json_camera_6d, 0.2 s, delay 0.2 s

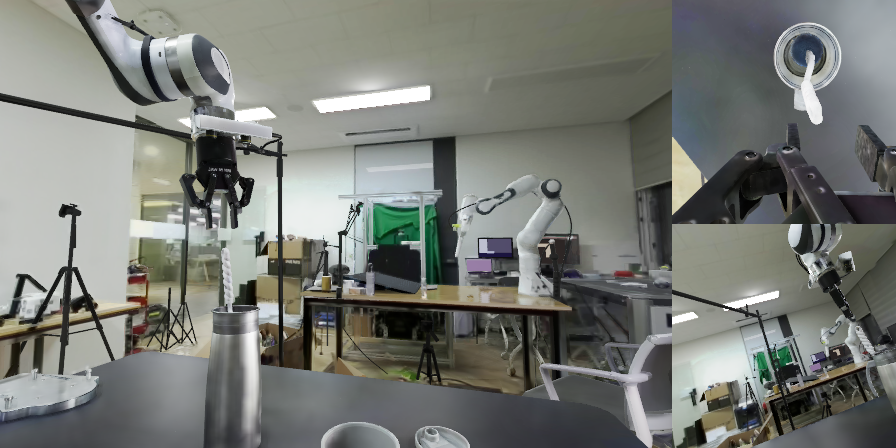R -219 -2 629, 12 99 -12, -80 2 -60, 45. Camera 333, 0 -100 8
{"arm": {"position": [-0.219, -0.002, 0.629], "rotation": [0.587, -0.168, -0.792, -0.801, 0.025, -0.599], "gripper": 0.045}}

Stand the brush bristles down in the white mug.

{"arm": {"position": [-0.214, 0.036, 0.624], "rotation": [0.649, -0.185, -0.738, -0.750, 0.006, -0.662], "gripper": 0.044}}
